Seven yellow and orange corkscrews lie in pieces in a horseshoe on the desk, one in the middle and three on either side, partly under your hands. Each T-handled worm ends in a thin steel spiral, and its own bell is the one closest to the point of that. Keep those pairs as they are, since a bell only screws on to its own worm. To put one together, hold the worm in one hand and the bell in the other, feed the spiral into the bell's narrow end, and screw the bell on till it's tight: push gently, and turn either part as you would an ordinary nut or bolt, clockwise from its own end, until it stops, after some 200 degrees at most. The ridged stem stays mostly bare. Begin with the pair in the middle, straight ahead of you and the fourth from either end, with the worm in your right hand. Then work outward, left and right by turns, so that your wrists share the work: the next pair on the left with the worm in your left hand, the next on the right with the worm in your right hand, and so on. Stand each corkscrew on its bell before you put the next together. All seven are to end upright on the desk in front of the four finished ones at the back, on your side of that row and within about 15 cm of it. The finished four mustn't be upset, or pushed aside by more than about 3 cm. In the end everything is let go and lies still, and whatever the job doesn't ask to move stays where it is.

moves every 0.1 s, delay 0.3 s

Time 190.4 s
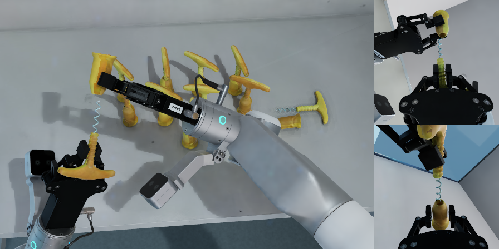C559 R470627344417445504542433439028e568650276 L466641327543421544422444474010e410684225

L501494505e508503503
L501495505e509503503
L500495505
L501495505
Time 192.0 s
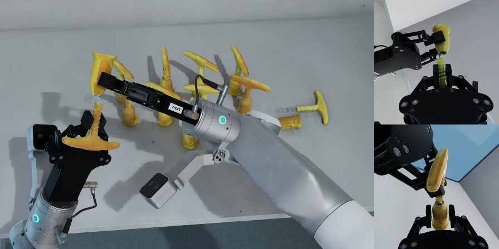C559 R470627344417445504542433439028e568650276 L468634335543421544422443474010e415685230

L500496504
L501496503
L501496503
L501496504
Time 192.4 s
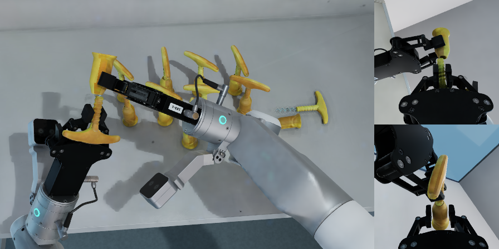C559 R470627344417445504542433439028e568650276 L468633336543421544422443474010e417685231

L500495504
R498501498 L500500500
R498502497 L500500500
R498502497
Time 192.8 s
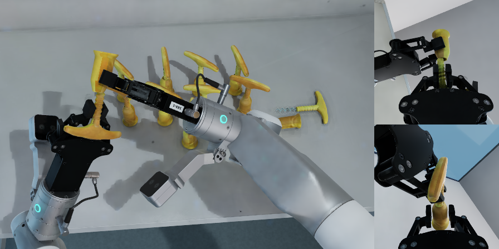C559 R470626345417445505541433439028e568650276 L468632337543421543422443475010e418685232

R498501498 L500499500
R498501498 L500499499
R498501498
R498501498 L499499499501496507491
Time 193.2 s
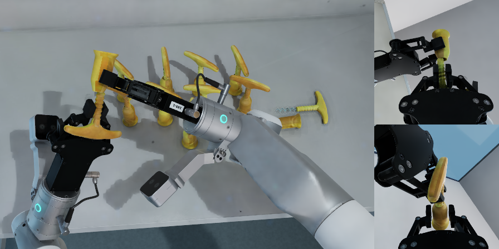C559 R470626345417445505541433439028e568650276 L468633337543421543422443474010e418685232

R498501498 L499499499503491513491
R498501498 L499499498504489515491
L499499498503489514491
L499499498503490514491
L500499498503490515491
L500499498503490515491
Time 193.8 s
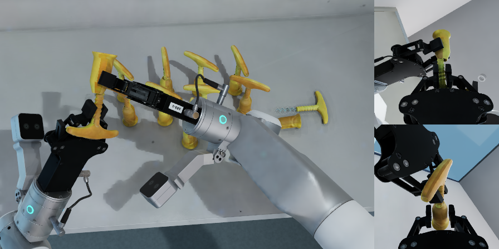C559 R470627345417445504542433439028e567650276 L468632337551428548439431462010e413684230

L500500498503490514491
L500499498504490514491
L500499498504490515491
L500499498503489515491
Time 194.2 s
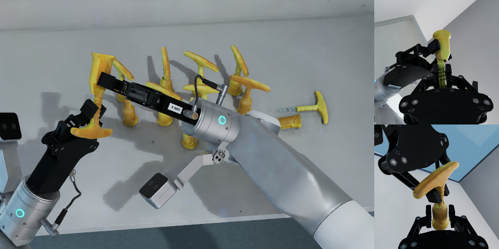C559 R470627344417445504542433439028e567650276 L468632337557437552458423452010e409683226

L500500497503489515491
L500500497503490514491
L500499498503490514491e494498492
R501499501 L501498498503490515491
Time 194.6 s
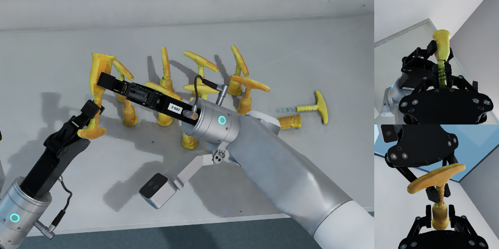C559 R470627344417445504542433439028e567650276 L468632337560447559484419443010e405682223

L501498499503490514491
L501499498504490514491
L500499498504490515491
L500499498503490515491
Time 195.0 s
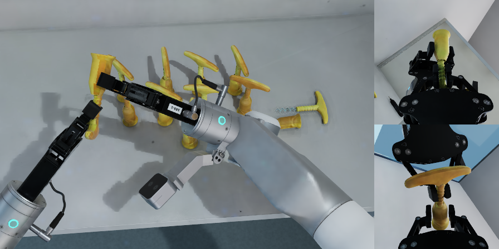C559 R470627344417445504542433439028e567650276 L468632337561457567510421440010e402680220

L501499498503490514491
L501498499503490514491
L501498499503490514491
L501498498504490515491
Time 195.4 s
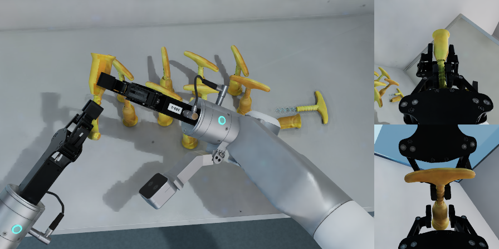C559 R470627344417445504542433439028e567650276 L468632337558467574536429440010e398678218

L500500500500500500491
L500500500500500500491
L500501500501497504491
L500500499
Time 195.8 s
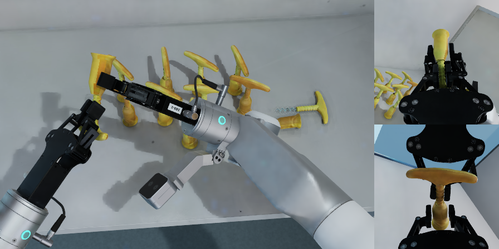C559 R470627344417445504542433439028e567650276 L468632337553473580555439443010e396677218

hold
hold
L500500500501497504491
L500499500502494509491
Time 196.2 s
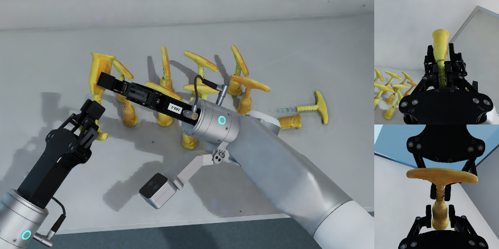C559 R470627344417445504541432439028e567650276 L468632337553474581557440444010e396676218

L501499501502493510491
L500500500500500500491
L500500500500500500491
L499501501500498502491
hold
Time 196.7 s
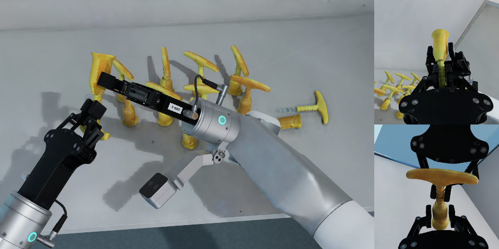C559 R470627344417445504542433439028e567650276 L468632337550477584565446446010e395676218

hold
hold
L500500500500500500519
L500500500500500500519
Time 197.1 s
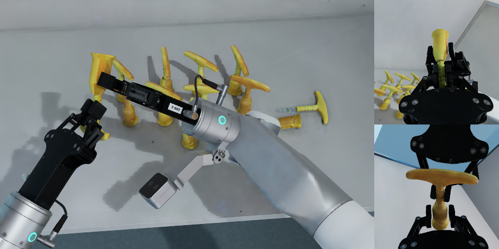C559 R470627344417445504542433439028e567650276 L468632337549477584566446447009e395676218

L500500500500500500516
hold
hold
hold
hold
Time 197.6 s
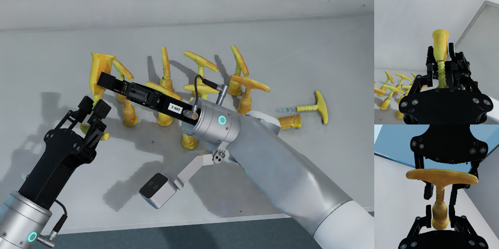C559 R470627344417445504542433439028e567650276 L468632337549477584566446447027e395676218

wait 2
L492493497
L484486494
L480482492
L480482492
R503503502497500501490 L488490495
R506507503494501503490 L496497498
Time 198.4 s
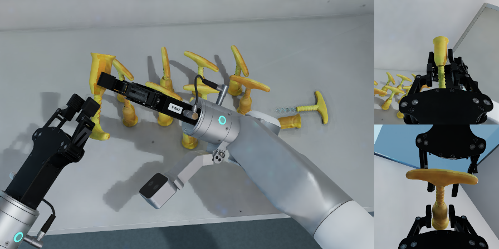C559 R470627344417445504542433439028e568651276 L463628336549477584565446447028e392674217

R511514505488502506490 L499508501499499504520
R515519506485503508490 L497514503498498507520
R520526507481503511490 L493529507496496512513
R523529509477504513490 L491540510494495516500
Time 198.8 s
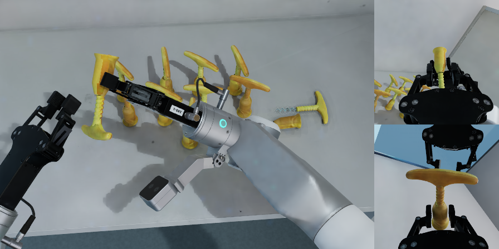C559 R472629346419442510544429445028e569654273 L460626335549478584567448447034e389671215

R524533510475505513490 L488553514492494521500
R525533509475505514490 L486561516491492525500
R525533509475504514490 L485563516491492526500
R525533509475504514490 L486561516491493525500
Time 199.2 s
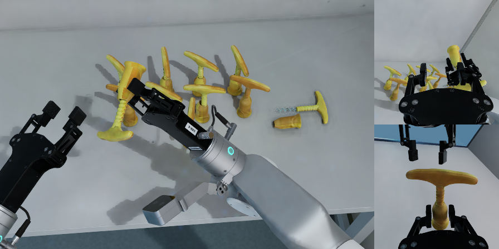C559 R480640350432436534555424466028e572664265 L456642339546496589581461456047e386668215

R525533509475505514490e504524469 L488553514492493521500
R524533508475505514490e503522469 L491543512494494518500
R526533509475505515490 L495530508496496513500
R525532508475505514490 L497520506497498508500
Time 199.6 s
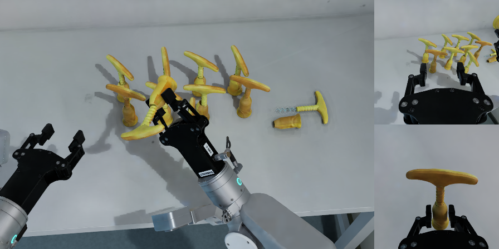C559 R489652354446440558567427487028e575672256 L450664345534520592594485469047e384665218

R525532509475505513490 L498510503498499504500
R524531508476504514490 L499503501
R525532508476505514490
R525532508475505514490
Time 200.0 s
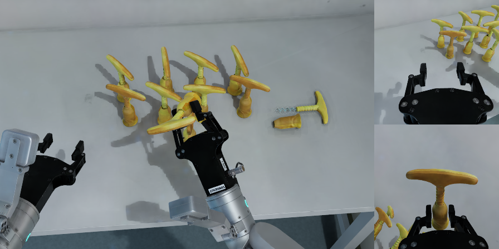C559 R499666358462457582581442507028e576679245 L448676348524531592597500474047e385666222

R525531508475504514490
R526529509476505514490
R526530509476505513490
R524530508476505514490
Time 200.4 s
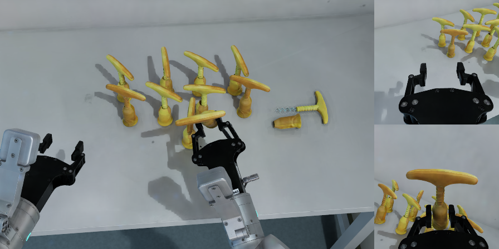C559 R509680362474485595592466520028e577682238 L447677348524531592597501475047e385666222

R519532514481504512490
R514534520485503509490
R508533521491502504490
R501526521e482500513
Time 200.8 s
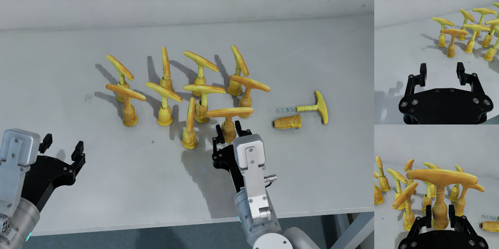C559 R519693366480515597597492521027e576683236 L447677348524531592597501475047e385666222

R499521512e486501507
R501516504
R502508501
R500503501
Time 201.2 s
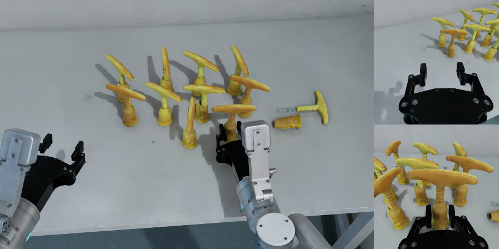C559 R520706373481524595598500520027e571683240 L447677348524531592597501475047e385666222

R499500500500500500519
R500499500500500500519
R500499500500500500516
hold
